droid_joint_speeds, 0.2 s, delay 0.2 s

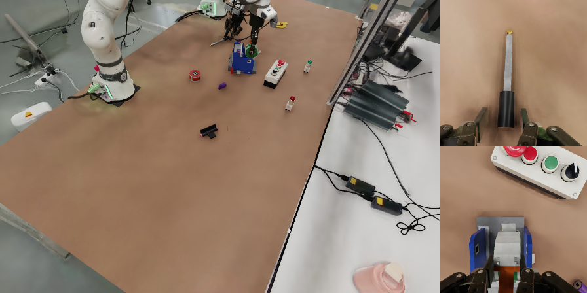R joints 42 38 7 -82 -4 120 26, 480 13 155, 1 0 -100, 43 -90 0, 35. L joints -62 9 19 -159 -92 149 157, 228 245 18, -19 -51 -84, -93 36 -1, 44. Camera 859 -1163 863, -24 55 -80, 88 47 6

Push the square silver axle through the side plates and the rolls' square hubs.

[0.00, 0.00, 0.00, 0.00, 0.00, 0.00, 0.00, 1.00, 0.01, -0.01, -0.01, 0.00, 0.00, 0.00, 0.00, 0.50]
